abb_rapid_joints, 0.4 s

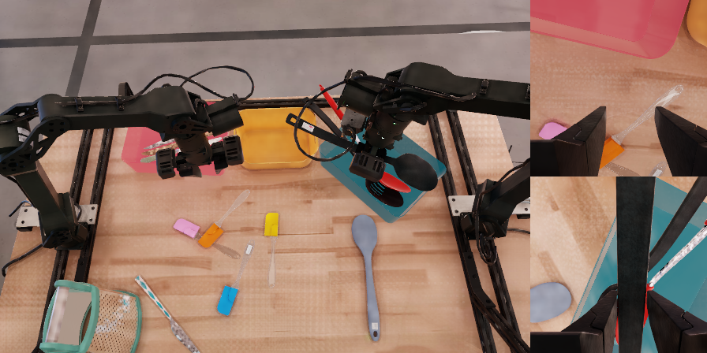R joints -25 87 70 -66 4 -2, 133 -206 156, 12 9 -99, 91 -40 7, 18. L joints 21 103 77 -61 0 -78, 118 143 108, 2 -6 -100, 15 -99 7, 32. Camera -291 3 902, 45 1 -90, -2 -100 -2
T_ROB_R: MoveAbsJ [-24.6,87.3,70.2,-66.0,4.3,-1.8], vmax, fine, tool0;
T_ROB_R: g_MoveTo 18.0;
T_ROB_L: MoveAbsJ [20.9,102.8,76.8,-61.0,-0.1,-78.2], vmax, fine, tool0;
T_ROB_L: g_MoveTo 32.0;

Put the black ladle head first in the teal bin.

T_ROB_R: MoveAbsJ [-43.7,85.9,68.4,-59.8,2.3,-0.8], vmax, fine, tool0;
T_ROB_R: g_MoveTo 11.3;
T_ROB_L: MoveAbsJ [12.1,108.1,82.5,-64.9,-0.3,-54.5], vmax, fine, tool0;
T_ROB_L: g_MoveTo 32.4;
